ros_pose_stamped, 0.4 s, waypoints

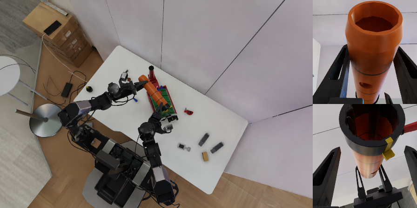R 375 -46 378, 96 20 -22, -25 13 -96, 73. L 447 90 380, 82 -57 -2, 0 -5 100, 48. Camera 165 -159 1323, 22 14 -97, 53 -85 0
right_pose: {position: {x: 0.3755, y: -0.0459, z: 0.3777}, orientation: {x: -0.558, y: 0.545, z: -0.349, w: 0.519}}
right_gripper: {position: 0.0726}
left_pose: {position: {x: 0.4471, y: 0.0900, z: 0.3804}, orientation: {x: 0.640, y: 0.319, z: 0.336, w: 0.613}}
left_gripper: {position: 0.0480}

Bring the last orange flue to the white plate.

right_pose: {position: {x: 0.4080, y: -0.0390, z: 0.3724}, orientation: {x: -0.557, y: 0.543, z: -0.351, w: 0.521}}
right_gripper: {position: 0.0736}
left_pose: {position: {x: 0.4470, y: 0.0899, z: 0.3806}, orientation: {x: 0.640, y: 0.319, z: 0.336, w: 0.612}}
left_gripper: {position: 0.0041}
